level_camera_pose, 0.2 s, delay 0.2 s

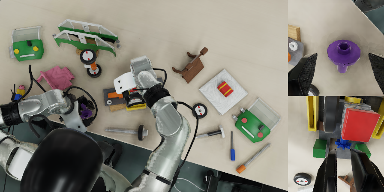R 7 854 299, 8 100 1, -28 1 96, 18. L -201 891 222, 26 96 5, -88 26 -41, 68. Camera 928, 0 95 30, 100 0 0
R502714325508600501472501596018 L450723306526596505412526459068

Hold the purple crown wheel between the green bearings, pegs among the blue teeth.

L450726306526597505412525460067
